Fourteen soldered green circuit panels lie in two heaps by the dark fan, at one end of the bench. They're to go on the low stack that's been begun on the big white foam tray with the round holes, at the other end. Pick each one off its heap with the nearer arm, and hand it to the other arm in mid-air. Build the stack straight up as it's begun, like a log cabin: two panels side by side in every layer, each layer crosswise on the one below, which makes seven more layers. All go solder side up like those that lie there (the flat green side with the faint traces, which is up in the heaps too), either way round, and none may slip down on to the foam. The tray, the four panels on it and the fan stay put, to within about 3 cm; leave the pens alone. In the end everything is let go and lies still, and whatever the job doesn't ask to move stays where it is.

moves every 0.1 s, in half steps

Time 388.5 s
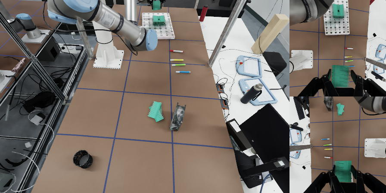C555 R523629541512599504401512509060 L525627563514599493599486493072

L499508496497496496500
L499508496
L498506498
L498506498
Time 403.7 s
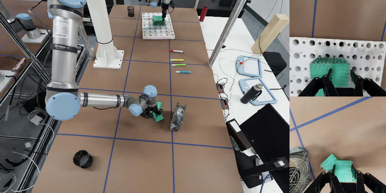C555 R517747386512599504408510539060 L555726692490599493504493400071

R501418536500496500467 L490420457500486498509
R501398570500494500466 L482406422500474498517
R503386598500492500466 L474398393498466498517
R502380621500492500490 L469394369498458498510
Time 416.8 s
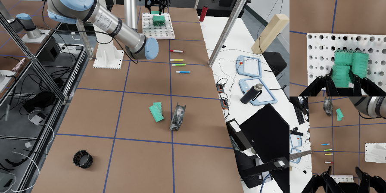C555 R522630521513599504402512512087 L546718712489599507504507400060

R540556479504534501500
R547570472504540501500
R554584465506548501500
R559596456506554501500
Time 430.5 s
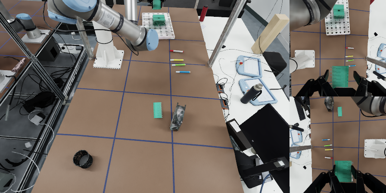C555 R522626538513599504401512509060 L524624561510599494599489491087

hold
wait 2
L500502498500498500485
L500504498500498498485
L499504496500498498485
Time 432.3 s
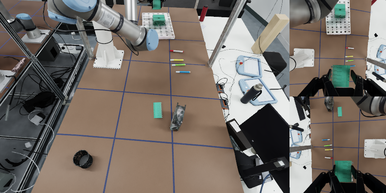C555 R522626538513599504401512509060 L524626560512599494599488495072

L500502500500500500460
L500502500500500500460
hold
R500500500500500500528 L498502500500500500467
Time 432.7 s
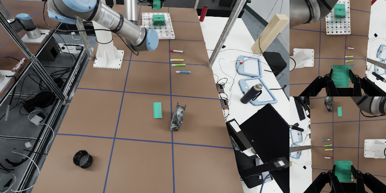C555 R522626538513599504401512509060 L524626560512599495599488495060

R500500500500500500528 L498500500500500500467
R500500500500500500528 L498500500500500500467
R500500500500500500528
R500500500500500500526
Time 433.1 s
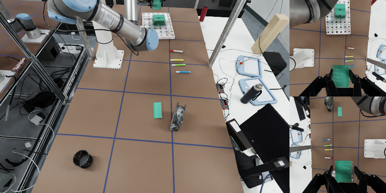C555 R522626538513599504401512509083 L524626560512599495599488495060

R500500500500500500509
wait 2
L504506503
L520522512
L542550527500498502490
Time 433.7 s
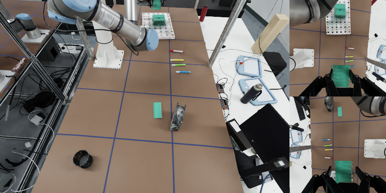C555 R522626538513599504401512509087 L524627560512599495599488495060

L569582547501498504490
L597616578503498506490
L620648611503498508490
L635678650503498510490
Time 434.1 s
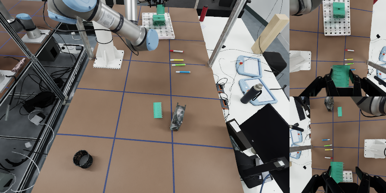C555 R522626538513599504401512509087 L534640568509599495599491495060

L608644627503498508490
L610660661501496508490
L607674700501496510490
L583640669501496508490
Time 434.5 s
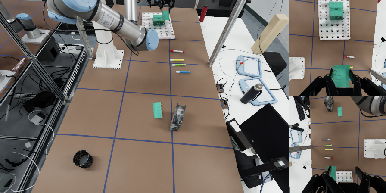C555 R522626538513599504401512509087 L548659586505600497600494496060

L581660713499496508490
L556618664499498506490
L550638713499496508490
L537654761497496508490
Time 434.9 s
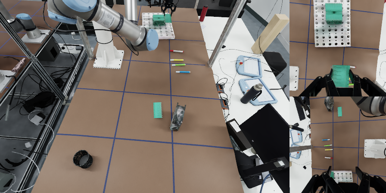C555 R522626538513599504401512509087 L555676609502600496600498498060

L525626721497496508490
L509638763497496508490
L500600698497496506490
L479610737497496506490
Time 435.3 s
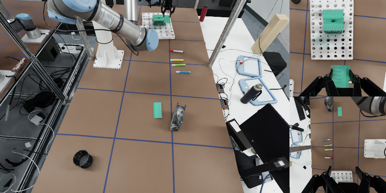C555 R522626538513599504401512509087 L557692637499600495600501500060

L455614768495494507490
L459592721495496505490
L435594743495496505490
L415588745495496505490
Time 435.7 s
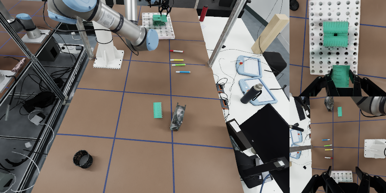C555 R522626538513599504401512509087 L552704666496600493600504501060

L429566693495496505490
L415562693495496505490
L412552677495496505490
L414546659494496503490
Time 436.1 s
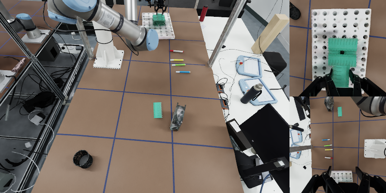C555 R522626538513599504401512509087 L542712690494599491600506503060

L428534627
L449522585
L468512551
L484506528
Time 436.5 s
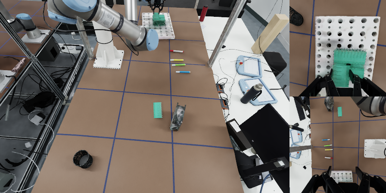C555 R522626538513599504401512509087 L535716701494599490600507504060

L494502515
L499502506
hold
L504500497
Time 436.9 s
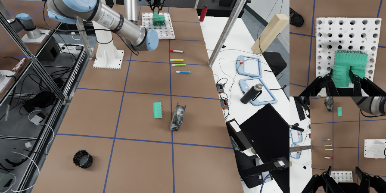C555 R522626538513599504401512509087 L534716703494599489600507504060

L503498496
L503498496
L503498496
L501498496
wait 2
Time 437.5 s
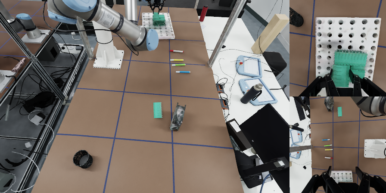C555 R522626538513599504401512509087 L535716703494599489600507504060

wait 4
R506508497
R519528489
R539560477498498500500
R561600458
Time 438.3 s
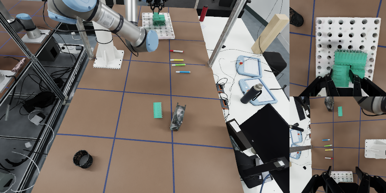C555 R524629537513599504401512509087 L535716703494599489600507504060

R584640432
R602680404496498503500
R616716368
R592676387
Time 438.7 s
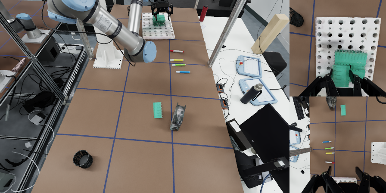C555 R536648527512599503401512508087 L534716703494599489600507504060

R592696357496496503500
R589716321
R569674350
R565700306496496503500
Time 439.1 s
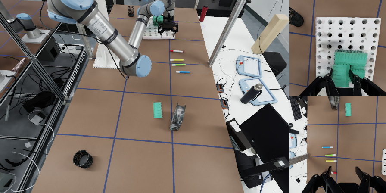C555 R546672509511599502401511506087 L534716703494599489600507504060

R543648351
R539676303
R524632346
R517662292498498502500
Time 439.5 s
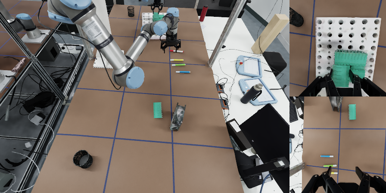C555 R551691488510599501401510505087 L534716703494599489600507504060

R509622337
R495650283
R492614330
R475636277498498502500
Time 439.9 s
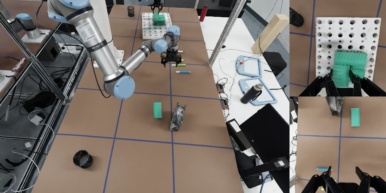C555 R552708466510600501401510504087 L534716703494599489600507504060

R477602328
R457620280
R434626244498498502500
R440602288
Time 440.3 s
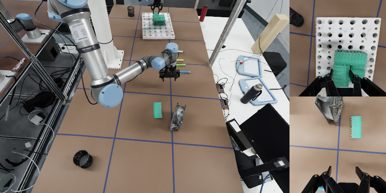C555 R547722440509600500400509504087 L534716703494599489600507504060

R419602267
R404594263500498502500
R421572313
R411566312
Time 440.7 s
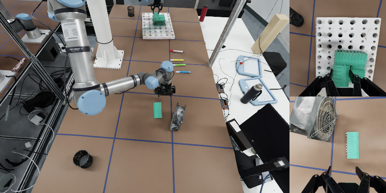C555 R538733414508600500400508503087 L534716703494599489600507504060

R409554328500498502500
R413546346
R427534376
R449522416
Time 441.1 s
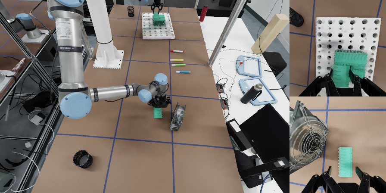C555 R528739395508600500400508502087 L534716703494599489600507504060

R469512450
R482506474
R492504487
R497502496
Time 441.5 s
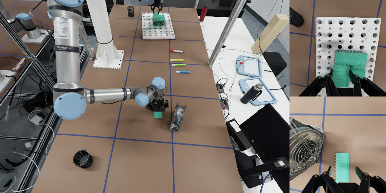C555 R525740390508600500400508502087 L534716703494599489600507504060

hold
R503500504
R503500506
R503498506
R503498506
R503500504
hold
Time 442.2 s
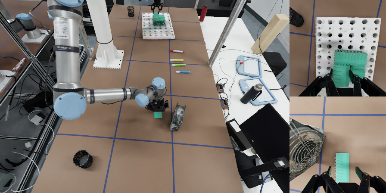C555 R525740390508600500400508502087 L534716703494599489600507504060

hold
hold
hold
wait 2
R499506492500500500478 L501506510
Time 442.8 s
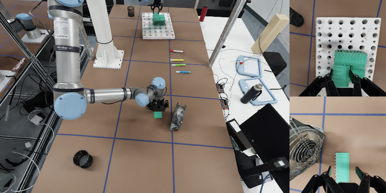C555 R525740391508600500400508502087 L534716703494599489600507504060

R498512488500500500478 L501510520
R500518482500500500478 L502512528
R499520480 L500514532502500502490
R499522480500500502489 L500514532
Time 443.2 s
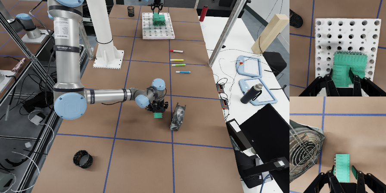C555 R525742389508600500400508502065 L535717705494599489600507504060

R500518482 L498512529
R500518486 L497514527
R501516490 L499516522
R503516490 L499516520
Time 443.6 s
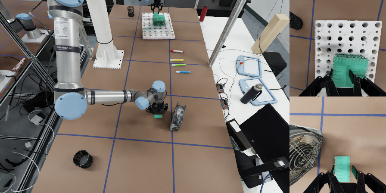C555 R525744387507600500400507502065 L535719708493599490600507504060

R503516492 L498516518
R501516494 L498516516
R501516494 L498516514
R501514496 L498514514
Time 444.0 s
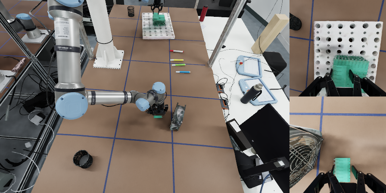C555 R525746387507600500400507502065 L535720710493599490600507504060

R501512496 L498514512
R501512496 L498514512
R501510496 L497512510
R501510496 L497512508502502500490
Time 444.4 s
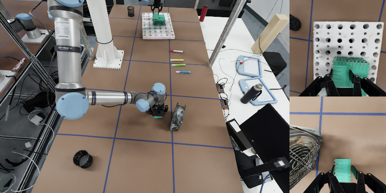C555 R525747386507600500400507502065 L535721711493599490600507504060

R502508498 L497510508
R500508498 L497510508
R500508498 L497510506
R500508498 L497510504
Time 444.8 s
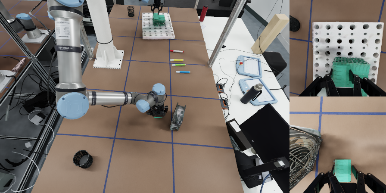C555 R525748386507600500400507502065 L535722712494599491600507503060

R500508500 L496510503
R502508500 L496510503
R502508500 L496510503
R502508500 L496510503
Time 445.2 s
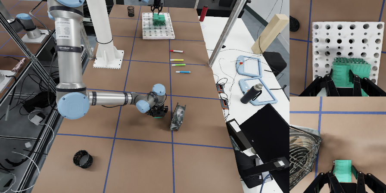C555 R525749386507600500400507502065 L535723712494599491600507503060

R502506500 L496510503
R500506500 L496510503
R500506500 L496508503
R500506500 L498508500
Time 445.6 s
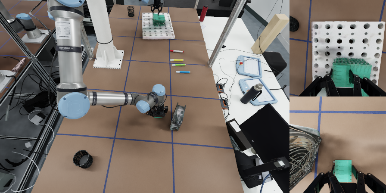C555 R525750386507600500400507502065 L535724712494599491600507503060

R500504500 L498506500
L498506500
L498504500
L498504502
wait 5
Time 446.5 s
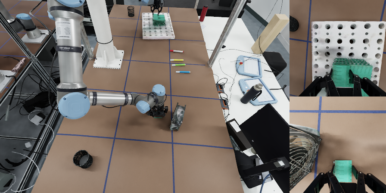C555 R525750386507600500400507502066 L534725712493599491600507503060

hold
hold
R500500500 L500500500500500500514
R500498500 L500500500500500500511
L500500500500500500511
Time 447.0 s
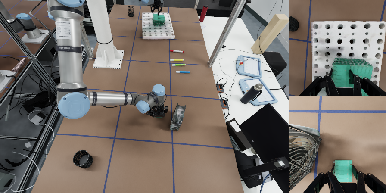C555 R526750386507600500400507502066 L534725712493599491600507503061

L500500500500500500511
R500498498500500500492 L500500500500500500508
R500498498500500500493
R500484500500500500493 L500486498
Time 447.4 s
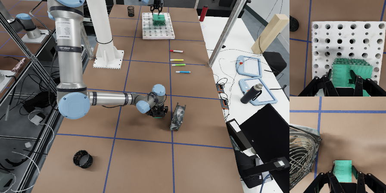C555 R526750386507600500400507502063 L534725712493599491600507503071

R500470500 L500472498
R498442516500500500466 L499444476500500500509
R499418536500500500467 L498420456500500498509
R497396569500502498467 L495404418499502496517
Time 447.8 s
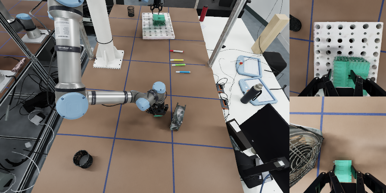C555 R526744388507600500400507502060 L534720710493599491600507503074

R497384597 L493396388501502496517
R496376620 L490394364501502494510
R495374632 L490394350501502494508
R494404606 L490420380
